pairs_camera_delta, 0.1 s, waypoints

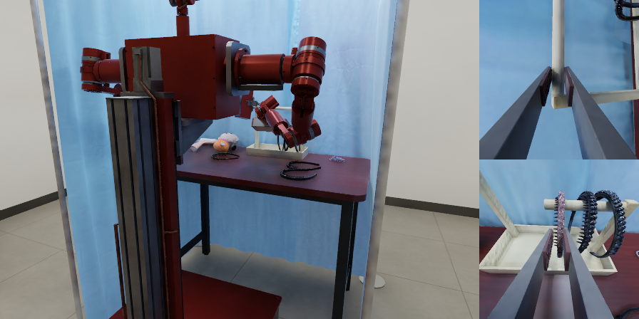R 196 -134 1602, 37 22 90, 92 7 -40, 13. L 123 -285 1714, 75 8 65, -11 99 0, 17. Camera 387, 0 -97 -25

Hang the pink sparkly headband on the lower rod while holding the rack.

R: position x=+0 y=+0 z=+0 rotation rx=-0.3 ry=+0.4 rz=-0.2 grip=+16 | L: rotation rx=-0.2 ry=+0.1 rz=+0.1 grip=+51
